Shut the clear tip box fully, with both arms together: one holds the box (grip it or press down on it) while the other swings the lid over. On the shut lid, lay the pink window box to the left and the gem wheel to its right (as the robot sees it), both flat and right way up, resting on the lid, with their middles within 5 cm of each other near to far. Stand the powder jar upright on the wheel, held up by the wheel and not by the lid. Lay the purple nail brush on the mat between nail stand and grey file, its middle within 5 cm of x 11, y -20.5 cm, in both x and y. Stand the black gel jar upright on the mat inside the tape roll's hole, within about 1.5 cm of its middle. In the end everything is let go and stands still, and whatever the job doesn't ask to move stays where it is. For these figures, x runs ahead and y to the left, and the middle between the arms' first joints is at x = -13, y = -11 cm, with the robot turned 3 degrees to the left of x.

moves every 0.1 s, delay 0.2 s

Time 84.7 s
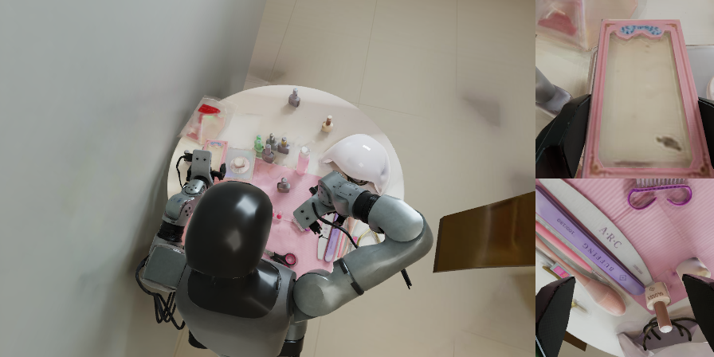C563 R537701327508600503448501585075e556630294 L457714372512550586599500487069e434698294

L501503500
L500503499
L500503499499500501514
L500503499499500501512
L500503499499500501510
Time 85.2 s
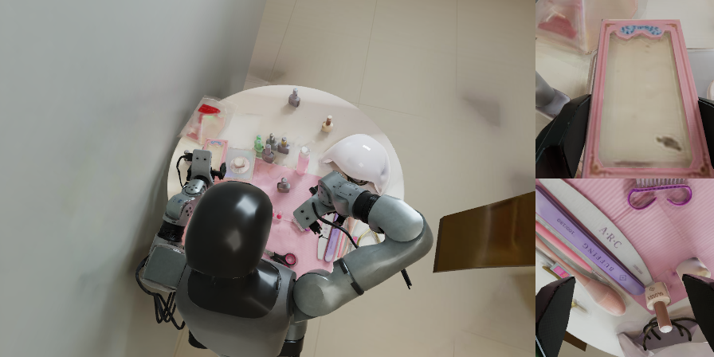C563 R537701327508600503448501585075e556630294 L457714373512549586599500487070e434698294

hold
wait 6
L500491500
L500483500
L497470497503501498500
L492464493505503498500
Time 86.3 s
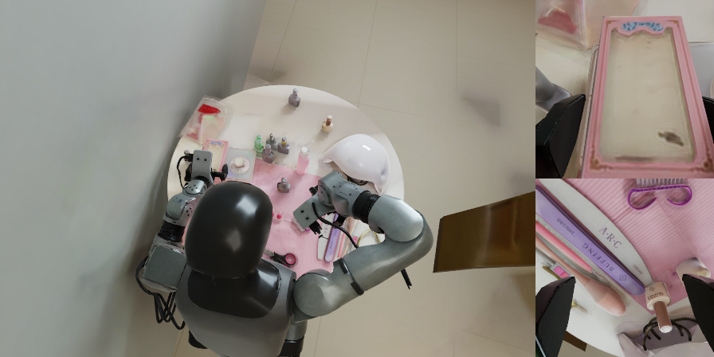C563 R537701327508600503448501585075e556630294 L456714372510551586599502487080e434698294

L483464485509506498500
L477468480511507497500
L479472481512507496500
L483471487513506496500
L490480494509504497500
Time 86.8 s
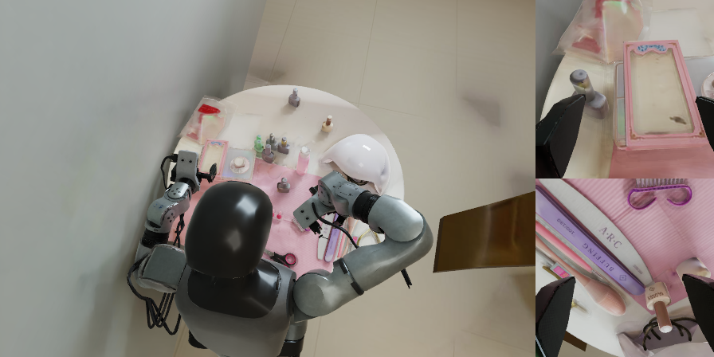C563 R537701327508600503448501585075e556630294 L450703366516544588598501481080e428696289

L495487499506502499500
L498493502503501500500
L498496501
L498497500
L498498500
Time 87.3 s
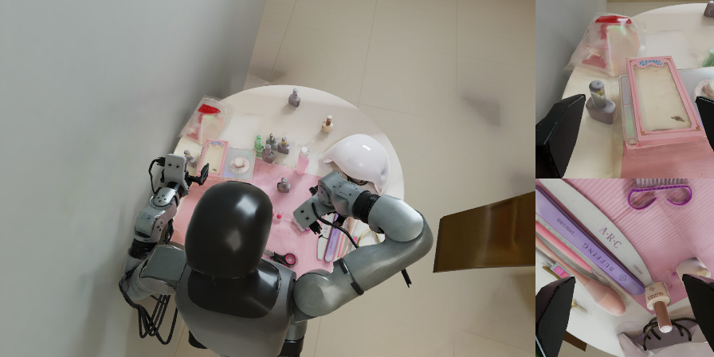C563 R537701327508600503448501585075e556630294 L447697364522535591597500476080e424694283

L498498500
L498498500
L498498500
L498499500
L498499500
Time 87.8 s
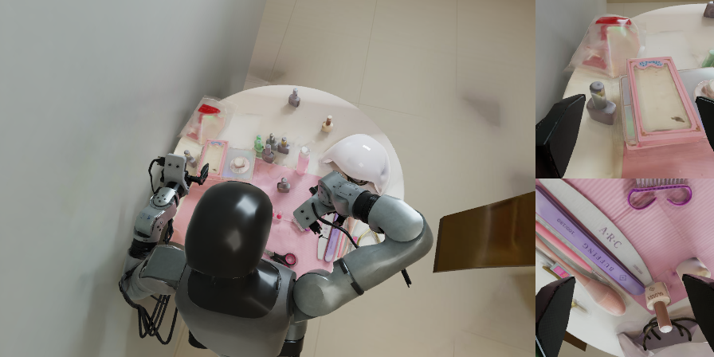C563 R537701327508600503448501585075e556630294 L447697364522535591597500476080e424694283

L498499500
L498498500
L498499500
hold
hold
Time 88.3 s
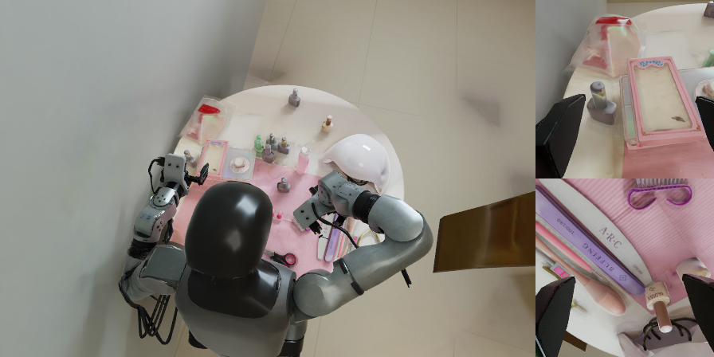C563 R537701327508600503448501585075e556630294 L447697364522535591597500476080e424694283

hold
hold
hold
hold
hold
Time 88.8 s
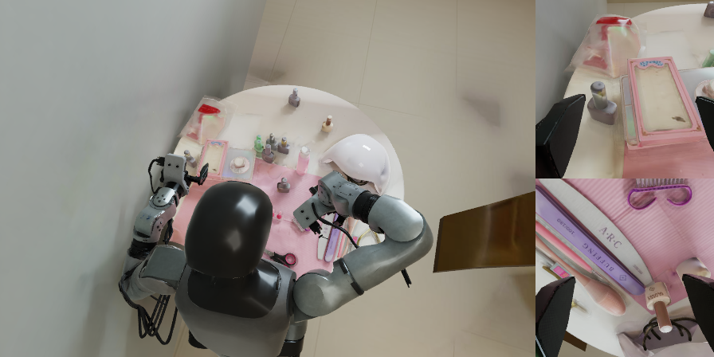C563 R537701327508600503448501585075e556630294 L447697364522535591597500476080e424694283

done
